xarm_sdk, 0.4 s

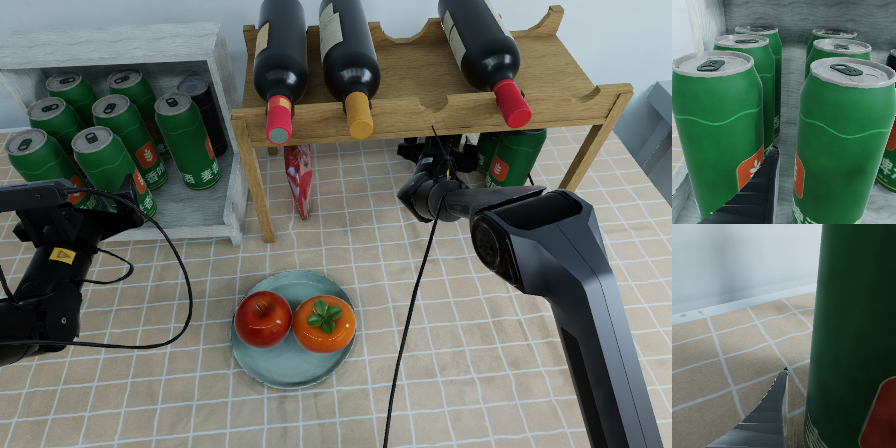R 629 -290 39, 86 -42 -27, -44 -90 1, 81. L 443 267 177, 99 3 -13, 3 -100 1, 89. Camera 13 -37 595, 62 -4 -79, -10 -99 -3
right.set_servo_cartesian([628.6, -290.3, 39.4, 177.5, -74.4, -23.5])
right.set_gripper_position(691)
left.set_servo_cartesian([443.0, 266.6, 177.4, 175.1, -82.5, 6.6])
left.set_gripper_position(755)

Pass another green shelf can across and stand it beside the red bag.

right.set_servo_cartesian([587.3, -271.5, 54.5, 177.2, -74.6, -22.7])
right.set_gripper_position(700)
left.set_servo_cartesian([480.2, 266.7, 168.3, 175.0, -82.7, 6.7])
left.set_gripper_position(751)
